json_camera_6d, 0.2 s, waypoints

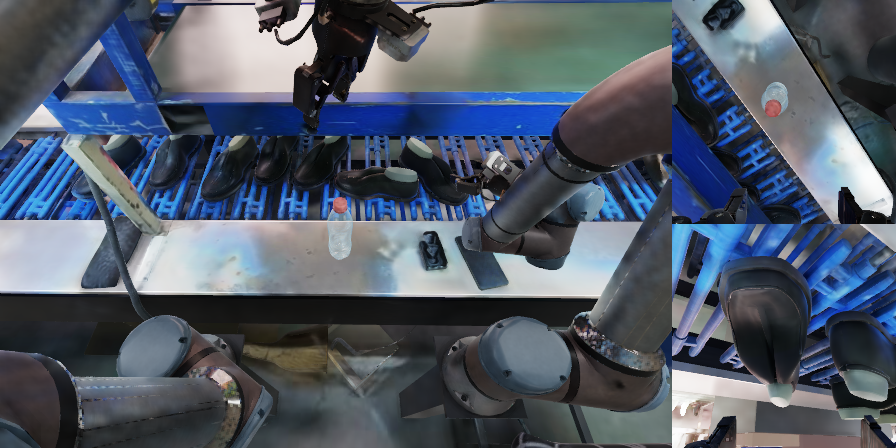R 349 -146 874, -47 -35 81, -84 45 -30, 87. L -16 -174 477, -20 41 89, -58 68 -45, 69. Camera 774, -1 -56 -83
{"right": {"position": [0.349, -0.146, 0.874], "rotation": [0.267, 0.821, 0.504, -0.841, 0.454, -0.295], "gripper": 0.087}, "left": {"position": [-0.016, -0.174, 0.477], "rotation": [0.787, 0.608, -0.103, -0.582, 0.677, -0.451], "gripper": 0.069}}

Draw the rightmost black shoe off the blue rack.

{"right": {"position": [0.346, -0.154, 0.892], "rotation": [0.285, 0.822, 0.494, -0.826, 0.472, -0.308], "gripper": 0.087}, "left": {"position": [0.004, -0.174, 0.472], "rotation": [0.822, 0.558, -0.111, -0.539, 0.699, -0.470], "gripper": 0.070}}
